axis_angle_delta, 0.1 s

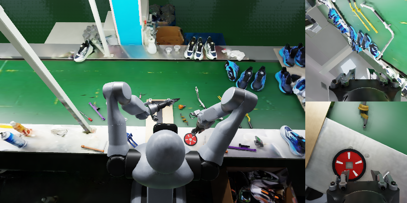R 317 -274 77, 0 1 -100, 43 -90 0, 54. L 512 -122 274, 50 -85 -16, 47 42 -78, 29. Camera -192 33 1330, 54 2 -84, 3 -100 -1

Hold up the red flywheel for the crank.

right position: 0.0 0.0 0.0; rotation: 0.62 0.12 -0.78 0.1; gripper: 5.4
left position: 0.2 -0.7 0.1; rotation: 0.60 -0.49 -0.63 2.3; gripper: 2.8
